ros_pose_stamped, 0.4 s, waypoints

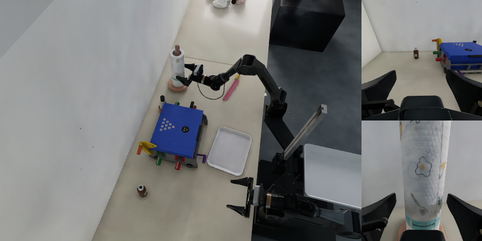R 572 -385 136, 99 -16 5, -16 -99 0, 99. L 184 293 198, 97 -1 -22, -1 -100 -1, 99. Camera 316 639 1234, 13 -52 -84, -97 -25 0
right_pose: {position: {x: 0.5716, y: -0.3846, z: 0.1360}, orientation: {x: 0.688, y: -0.054, z: 0.722, w: 0.058}}
right_gripper: {position: 0.0994}
left_pose: {position: {x: 0.1840, y: 0.2929, z: 0.1976}, orientation: {x: -0.782, y: 0.007, z: -0.623, w: 0.001}}
left_gripper: {position: 0.0994}

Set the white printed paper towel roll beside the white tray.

right_pose: {position: {x: 0.5934, y: -0.3913, z: 0.1299}, orientation: {x: 0.677, y: -0.055, z: 0.731, w: 0.063}}
